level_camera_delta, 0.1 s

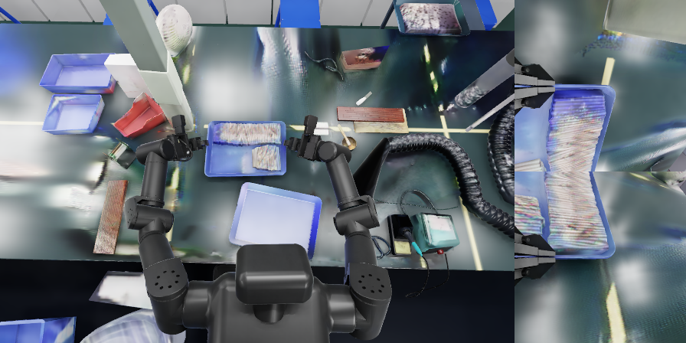R 133 1144 564, -41 78 47, 88 47 -1, 2. L -235 1142 563, 42 78 47, 88 -47 -1, 2. Camera 1211, 0 94 35, 100 0 0

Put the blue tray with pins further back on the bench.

R499508501500500499498 L500507501500500500498
